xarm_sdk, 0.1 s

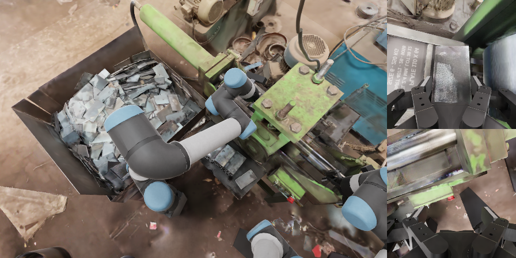R 328 -303 304, -3 0 -100, -65 -76 2, 85. L 595 89 262, 33 -46 -83, -26 -89 39, 59. Camera 22 142 1153, 32 17 -93, 46 -89 -1
right.set_servo_cartesian([328.1, -303.2, 303.6, 179.1, 1.1, -40.9])
right.set_gripper_position(849)
left.set_servo_cartesian([595.1, 89.3, 261.9, 154.9, -24.3, -5.3])
left.set_gripper_position(592)

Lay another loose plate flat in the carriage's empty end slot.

left.set_servo_cartesian([594.6, 90.4, 254.1, 155.0, -24.2, -5.3])
left.set_gripper_position(492)
